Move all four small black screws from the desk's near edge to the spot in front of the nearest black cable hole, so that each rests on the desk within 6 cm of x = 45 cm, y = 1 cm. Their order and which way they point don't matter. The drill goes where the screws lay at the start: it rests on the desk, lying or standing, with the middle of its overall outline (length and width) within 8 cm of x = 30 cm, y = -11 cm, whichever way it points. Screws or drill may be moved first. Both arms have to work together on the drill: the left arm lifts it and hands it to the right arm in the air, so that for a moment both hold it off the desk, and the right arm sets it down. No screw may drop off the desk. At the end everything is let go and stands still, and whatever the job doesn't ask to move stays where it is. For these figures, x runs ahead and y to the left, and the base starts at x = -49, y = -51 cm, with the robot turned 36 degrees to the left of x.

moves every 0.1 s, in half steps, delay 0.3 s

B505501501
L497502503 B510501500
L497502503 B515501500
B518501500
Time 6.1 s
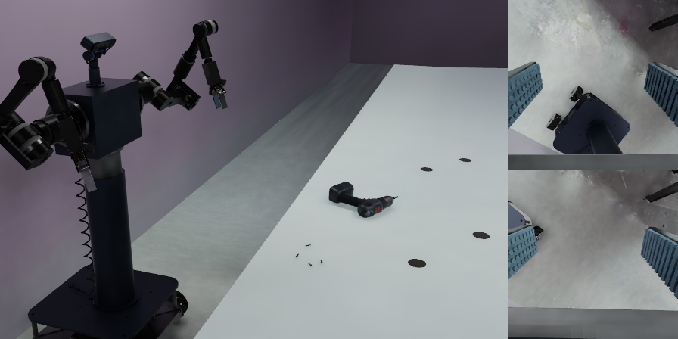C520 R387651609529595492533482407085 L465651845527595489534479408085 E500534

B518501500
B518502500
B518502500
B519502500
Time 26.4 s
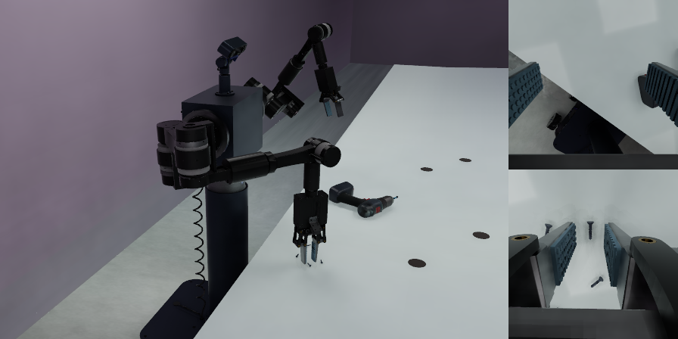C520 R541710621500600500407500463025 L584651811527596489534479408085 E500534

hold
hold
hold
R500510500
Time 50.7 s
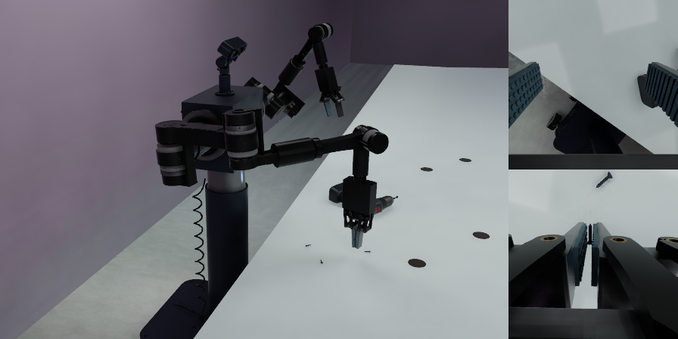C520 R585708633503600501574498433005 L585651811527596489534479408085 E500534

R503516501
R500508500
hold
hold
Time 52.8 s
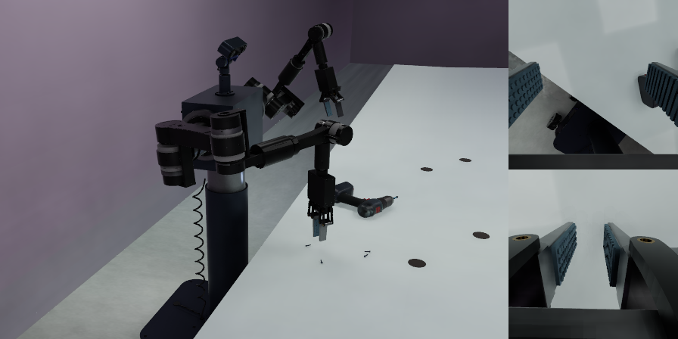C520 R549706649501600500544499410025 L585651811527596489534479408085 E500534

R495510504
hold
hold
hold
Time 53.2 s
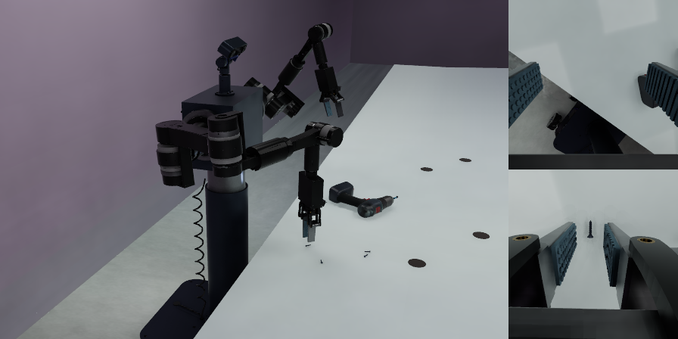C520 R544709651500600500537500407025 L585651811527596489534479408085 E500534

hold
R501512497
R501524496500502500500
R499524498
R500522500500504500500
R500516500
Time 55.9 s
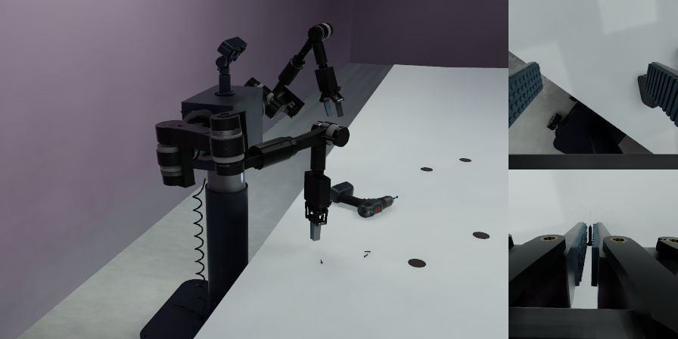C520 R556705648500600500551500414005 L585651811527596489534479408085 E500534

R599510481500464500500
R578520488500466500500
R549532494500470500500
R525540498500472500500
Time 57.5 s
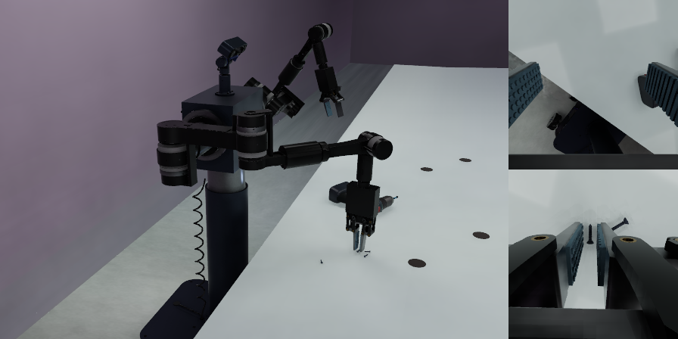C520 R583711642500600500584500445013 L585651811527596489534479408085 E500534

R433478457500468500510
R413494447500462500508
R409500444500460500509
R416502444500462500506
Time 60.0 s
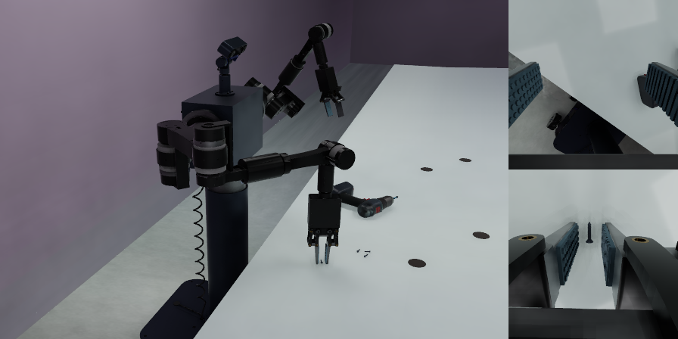C520 R552714625500600500600500503003 L585651811527596489534479408085 E500534

hold
hold
hold
hold
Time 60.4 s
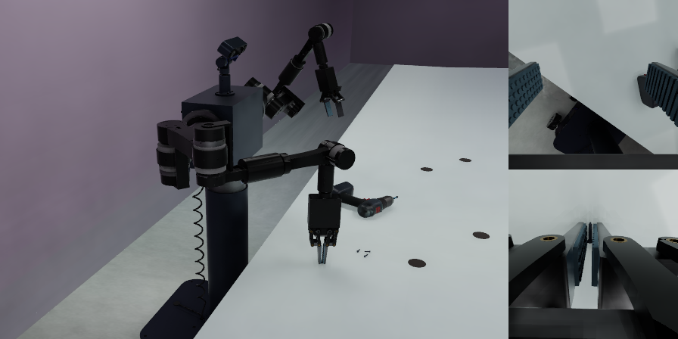C520 R552714625500600500600500503005 L585651811527596489534479408085 E500534

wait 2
R501488502
R503476501
R517466507500514500500
R529458511500530500500
R554468522500540500500
R574482530500548500500
R584494537500552500500
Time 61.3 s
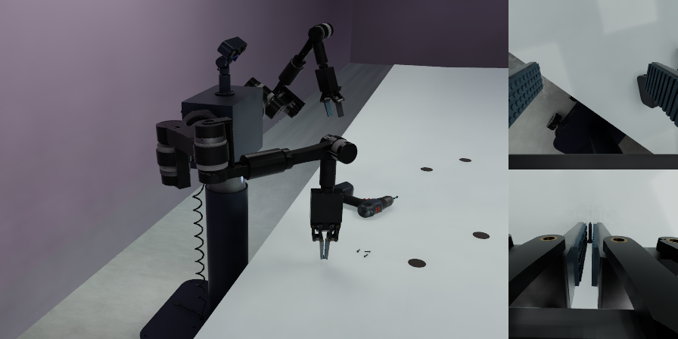C520 R557707626500600500599500487005 L585651811527596489534479408085 E500534

R589500539500556500500
R574512532500556500500
R561524524500554500500
R536532517500546500500
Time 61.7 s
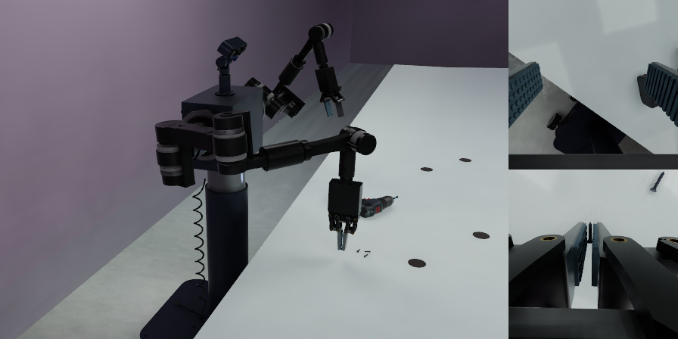C520 R573705632500600500587500451005 L585651811527596489534479408085 E500534

R517536511500540500500
R506526504500526500500
R501514502500510500500
R500506500
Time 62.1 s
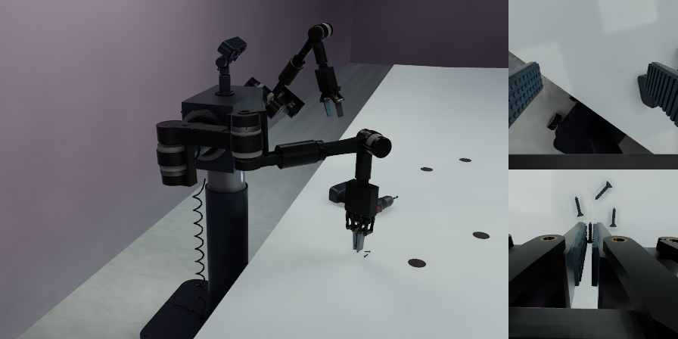C520 R581712637500600500563500422005 L585651811527596489534479408085 E500534

hold
hold
hold
R500500500500500500510 L506506485501496502494
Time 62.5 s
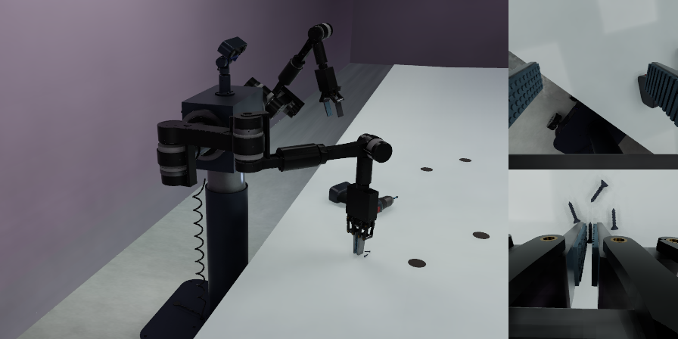C520 R582713637500600500560500420005 L585651811527596489534479408085 E500534

R500498500500500500510 L510512473501494504494
R500492500500500500508 L517518456502492506490
R500486500 L521522442502490506495
R500478500 L527530423504492507493
R500472500 L533536411504490507495
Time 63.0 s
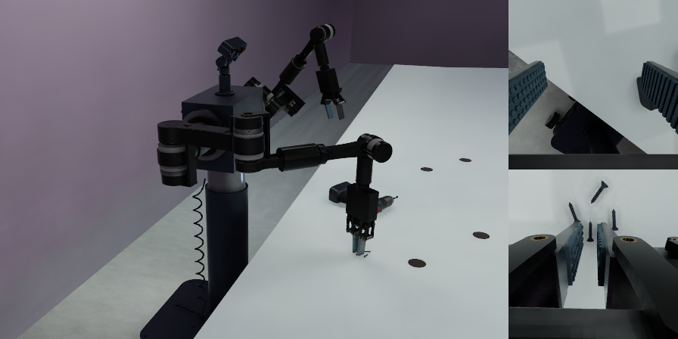C520 R582713637500600500560500420013 L586654806525596491540481410077 E500534

R500462500498506501500 L538540399503488509495
R498456501499512503500 L540542394503488509500
R495452504499526503500 L540544392503490509500
R494450506497540505500 L538544392503488509500
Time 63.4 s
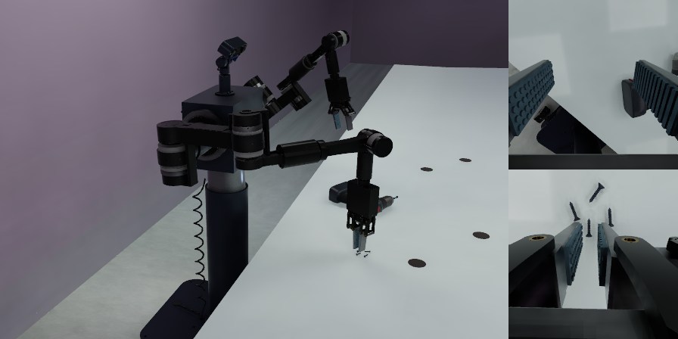C520 R582707636500600499559499419013 L593661788520598495549485414070 E500534

R489452510498548507513 L538542392503488509500
R484454514498556507513 L538544392503488509500
R477458518498560507521 L538542392501488508500
R473460522499564509514 L539544390501488510500
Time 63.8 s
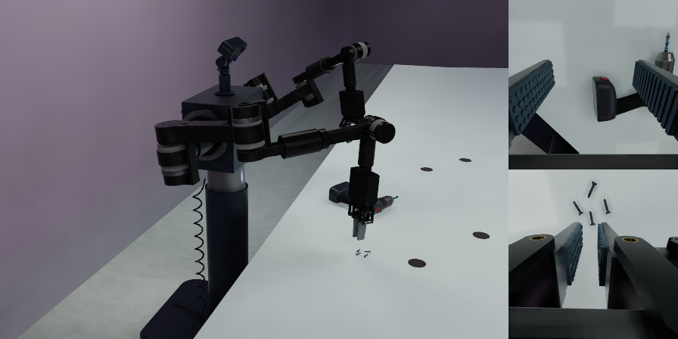C520 R580696638495600499527500404020 L603671762513599498560491420070 E500534

R472464522501566510520 L537546391501488510500
R470466525501568510514 L535548391501488508500
R470466525503572509520 L530554408501488508500
R470466525505572509514 L523558425500490506500
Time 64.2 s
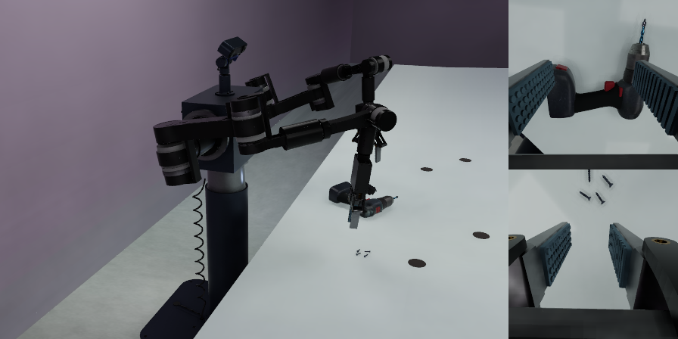C520 R575689642489599501483500401038 L611678742507600500567495426070 E500534

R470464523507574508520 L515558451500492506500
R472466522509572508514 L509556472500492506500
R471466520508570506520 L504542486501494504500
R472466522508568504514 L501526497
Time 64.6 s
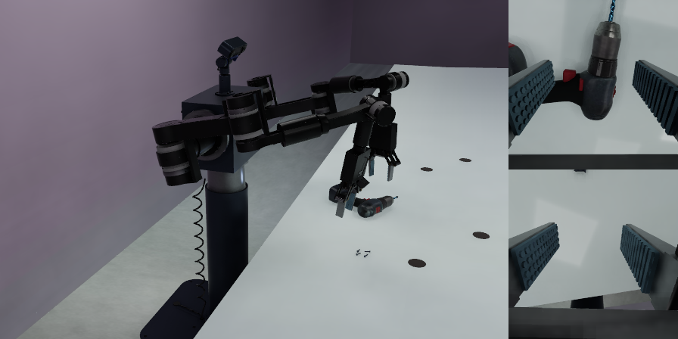C520 R567681648486598514427499432063 L617691725501600500573499432070 E500534

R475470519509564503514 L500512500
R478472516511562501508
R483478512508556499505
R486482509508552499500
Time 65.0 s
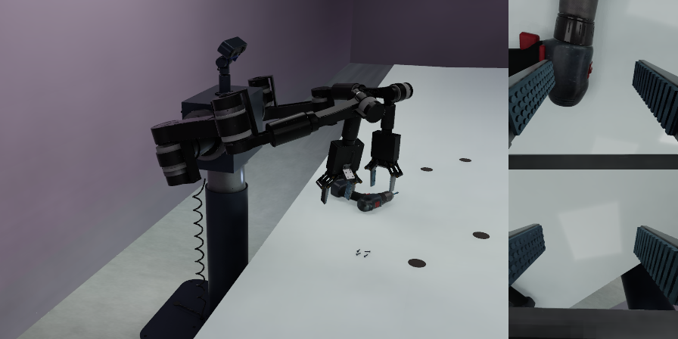C520 R562675652492597524404499472079 L617696724500600500574500433070 E500534

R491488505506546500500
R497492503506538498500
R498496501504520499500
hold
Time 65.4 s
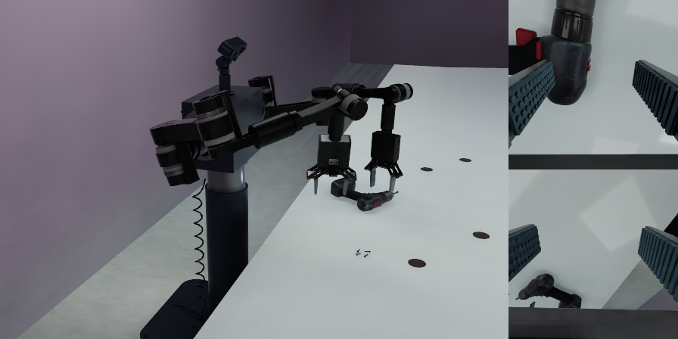C520 R559671654503595530401499513081 L617696724500600500574500433070 E500534

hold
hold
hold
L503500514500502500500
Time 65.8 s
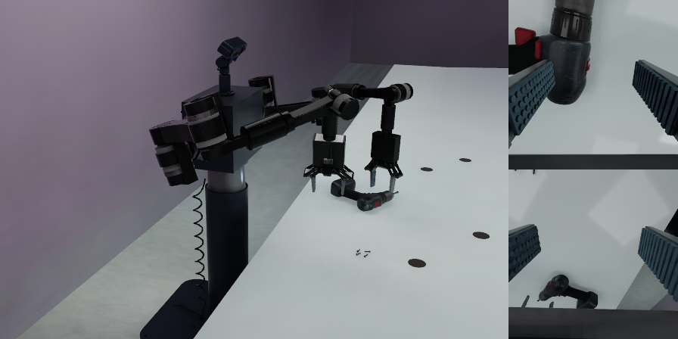C520 R558671655506595531402499522081 L617696724500600500574500433070 E500534

L506500530500506500500
L511500545500508500500
L513502557500508500500
L511502545
L508500529500504500500
L503500514
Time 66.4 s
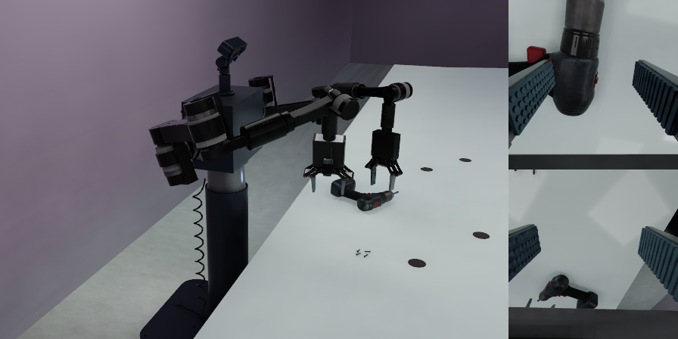C520 R558671655506595531402499522081 L620696734500600500571500429070 E500534

hold
hold
hold
L500510500
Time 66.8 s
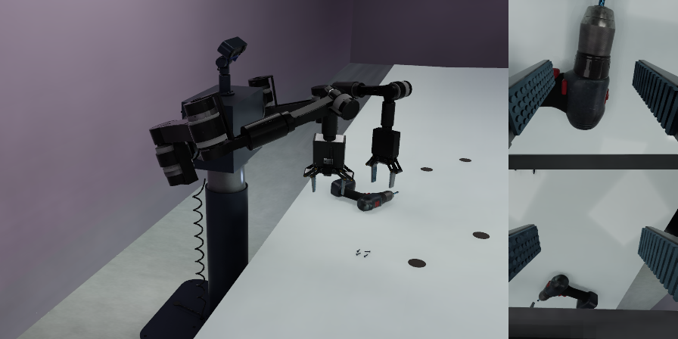C520 R558671655506595531402499522081 L620697736500600500569500428070 E500534

L503522501500498500500
L503532503
L501538504
L501542504
L501546502500498500500
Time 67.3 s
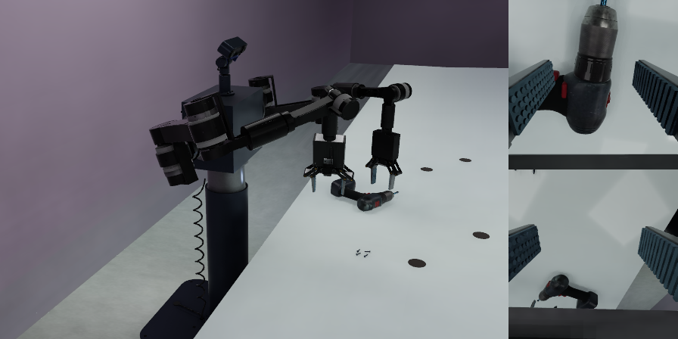C520 R558671655506595531402499522081 L620701737500600500570500428070 E500534

L501542502
L500534500
L500524500
L500516500
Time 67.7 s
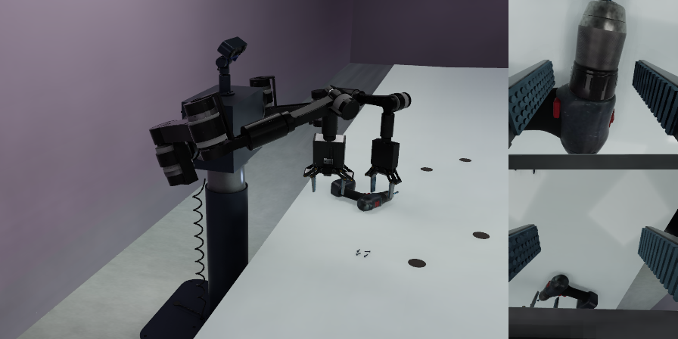C520 R558671655506595531402499522081 L621710737500600500570500429070 E500534

L494510496
L489504491
L492502496500500500460
L498502501500500500460
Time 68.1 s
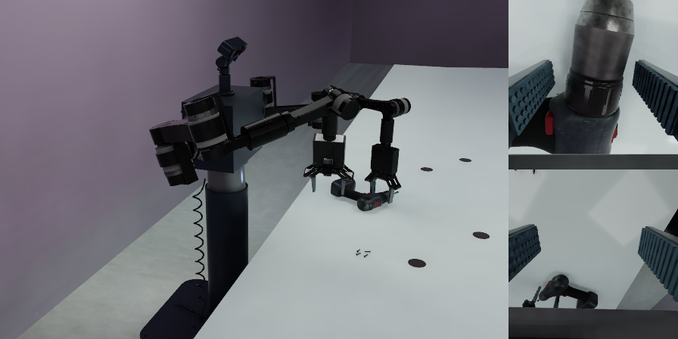C520 R558671655506595531402499522081 L620713737500600500571500429070 E500534

L500500500500500500460
L500500500500500500460
L500500500500500500460
L500500500500500500460
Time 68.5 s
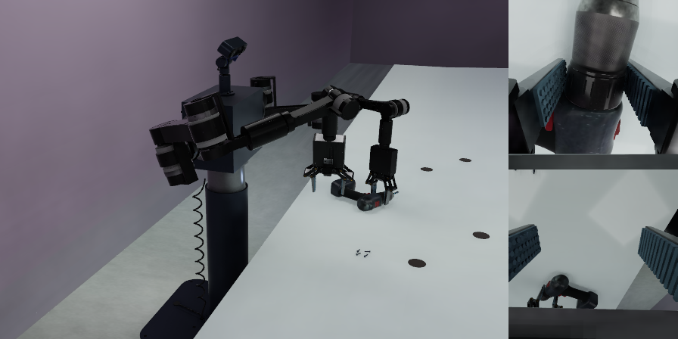C520 R558671655506595531402499522081 L619713736500600500570500429049 E500534

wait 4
L500494500
L500488500
L498480501
L497468499
L492456494500484500490
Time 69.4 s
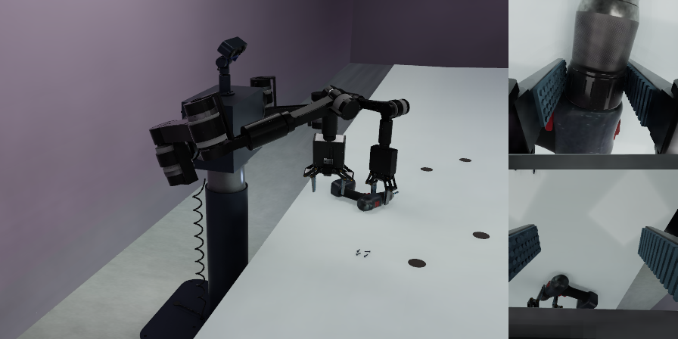C520 R558671655506595531402499522081 L619713736501600500570500429049 E500534

L487448492500470500490
L468452479500464500490
L452458472500458500490
L440474465500454500490
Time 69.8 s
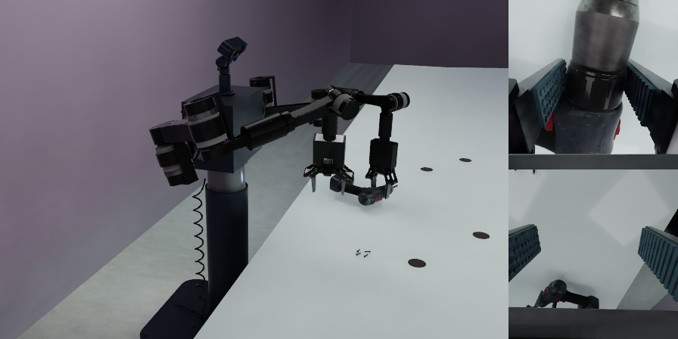C520 R558671655506595531402499522081 L618704736500600500579500439049 E500534

L435486463500452500490
L432494460498448501490
L434496461500444500490
L433498459500442500490
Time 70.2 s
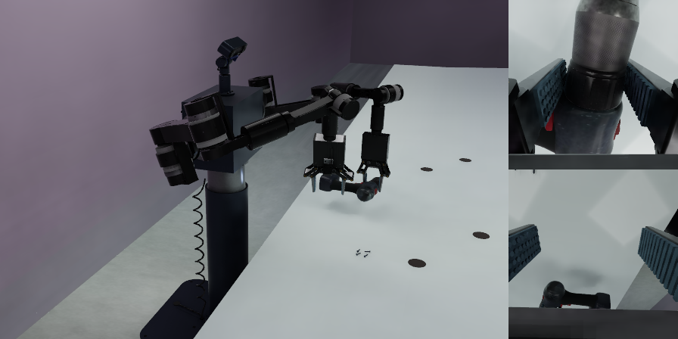C520 R558671655506595531402499522081 L604698728500600500597500477049 E500534

L433498459500442500490
L434498461500440500490
L432498462500440500490
R505504509 L432496462500442500490
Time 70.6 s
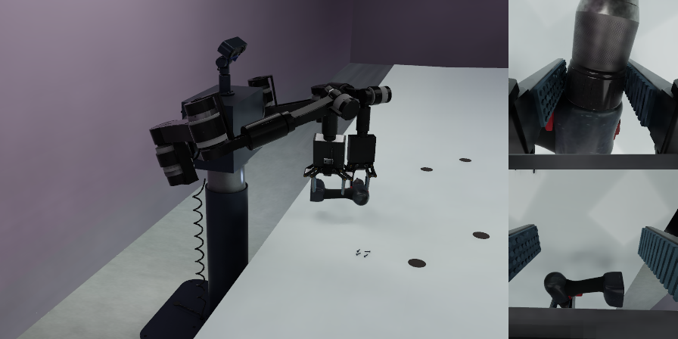C520 R558671655506595531402499522081 L592697721500600500598500518049 E500534

R506506517 L432496460500440500490
R510510530 L433498459500442500490
R513514538 L434498461500444500490
R515518545497498499500 L440498466500448500490
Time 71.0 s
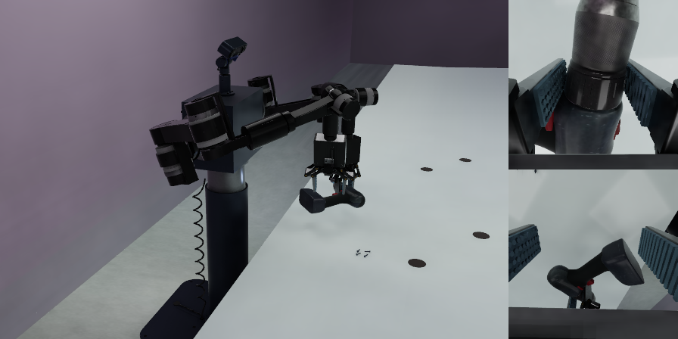C520 R560671656507595532402500522081 L577697713500600501578499563049 E500534

R517520551 L447498469500450500490
R513518544 L457498474500456500490
R510514537 L468498479500458500490
R508510523 L478500486500464500490
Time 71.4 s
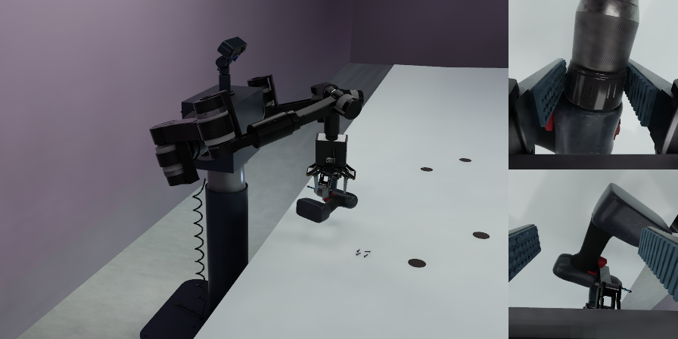C520 R562674666507595531402500521081 L564697705500600501546499589049 E500534

R504506511 L484500491499468498490
R502502506 L492500494498482501490
hold
hold
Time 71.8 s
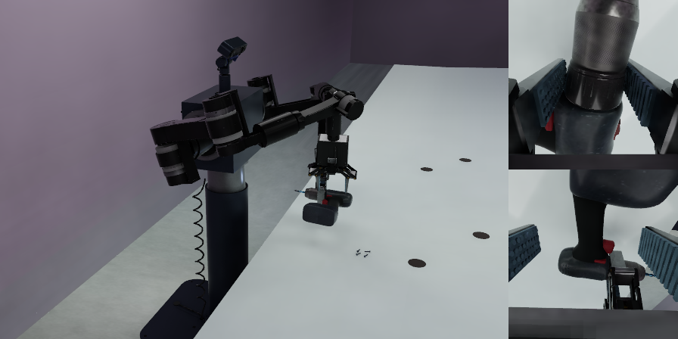C520 R564676671507595531402500521081 L559696702500600501517499599049 E500534

hold
hold
R501514504
R503528509
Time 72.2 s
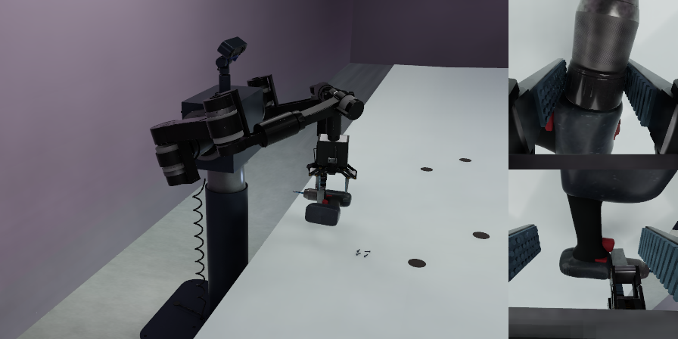C520 R564677671507595531402500521081 L558696702500600500516500599049 E500534

R503544514
R504554518
R503558520
R503560520
R501548516
